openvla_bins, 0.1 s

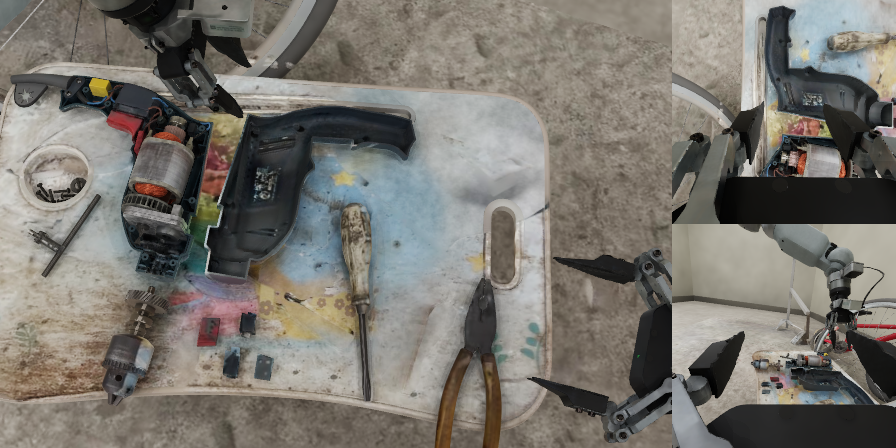R 158 71 736, -96 -28 -6, 26 -93 26, 92. L -93 -133 936, 40 36 84, -7 93 -36, 54. Camera 960, 0 -37 -93

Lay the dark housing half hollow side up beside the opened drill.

128 128 128 128 128 128 255 125 128 128 128 128 128 151
